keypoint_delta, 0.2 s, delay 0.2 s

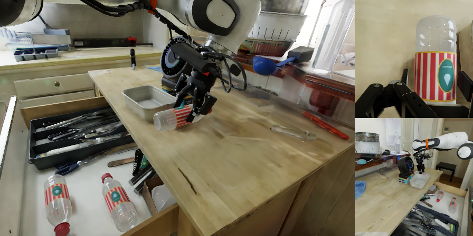R 26 270 535, -43 90 -7, -53 -19 83, 69. Camera 312, 2 47 88, 100 -4 0

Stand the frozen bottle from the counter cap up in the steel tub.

R503517508501504506495495511
